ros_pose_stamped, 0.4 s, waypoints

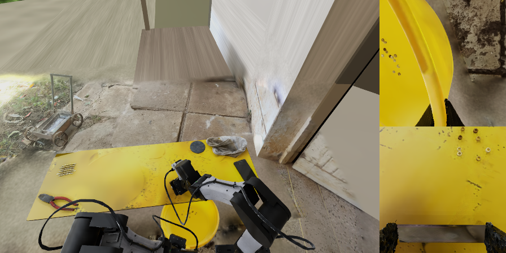R 299 11 50, 50 34 -79, 55 -83 -1, 77. L 53 17 -34, 40 -20 -90, -85 30 -44, 8. Camera -101 -18 868, 67 -2 -74, -3 -100 0
right_pose: {position: {x: 0.2987, y: 0.0112, z: 0.0504}, orientation: {x: -0.907, y: -0.272, z: -0.307, w: 0.098}}
right_gripper: {position: 0.0775}
left_pose: {position: {x: 0.0529, y: 0.0165, z: -0.0338}, orientation: {x: -0.556, y: 0.800, z: -0.199, w: 0.109}}
left_gripper: {position: 0.0079}

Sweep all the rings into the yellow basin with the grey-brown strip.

right_pose: {position: {x: 0.3499, y: 0.0164, z: 0.0537}, orientation: {x: -0.932, y: -0.187, z: -0.306, w: 0.057}}
right_gripper: {position: 0.0373}
left_pose: {position: {x: 0.0528, y: 0.0167, z: -0.0339}, orientation: {x: -0.556, y: 0.800, z: -0.199, w: 0.109}}
left_gripper: {position: 0.0000}
